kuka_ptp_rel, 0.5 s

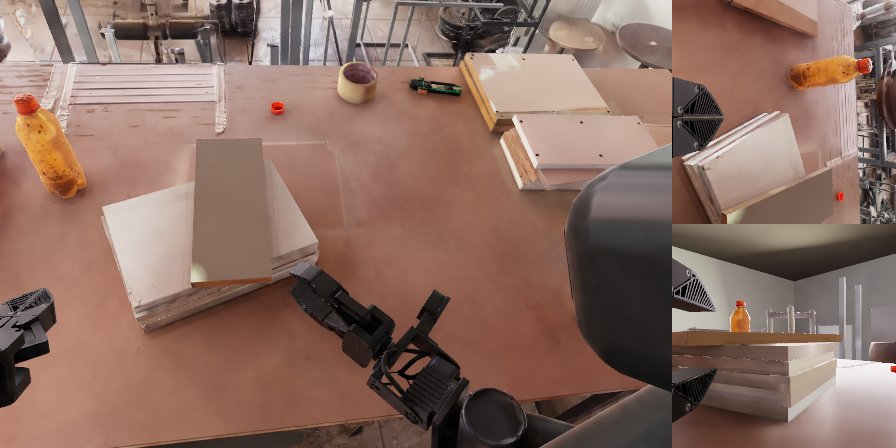R joints 12 -14 41 -97 -93 -18 17, 407 22 83, 90 43 0, 0 0 -100, 51. L joints 15 33 30 -141 30 71 -26, 431 339 191, 74 -27 -61, -35 -94 0, 0. Camera 76 189 728, 50 -33 -80, -42 -90 11

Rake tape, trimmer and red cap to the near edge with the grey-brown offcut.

R: PTP_REL {A1 -5.56, A2 5.05, A3 5.91, A4 6.21, A5 -0.20, A6 -7.33, A7 -1.01}
R: GRIP(43.7)
L: PTP_REL {A1 0.02, A2 0.05, A3 0.03, A4 0.00, A5 0.03, A6 -0.02, A7 -0.01}
